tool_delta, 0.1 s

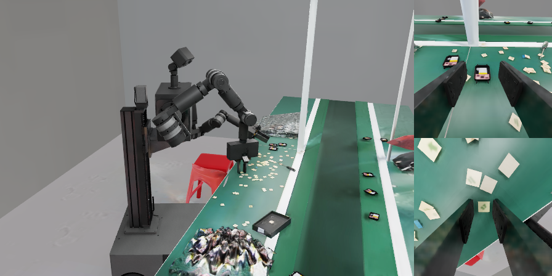R 179 812 1732, -1 100 1, -94 0 -35, 25. L 354 761 2064, 85 42 -31, -34 -1 -94, 42. Base. Head -21 47. Camera 824, 0 34 94, 100 0 0

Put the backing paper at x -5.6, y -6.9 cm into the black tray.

R500500500500500500496 L500500500500500500498 B500500500 E500499
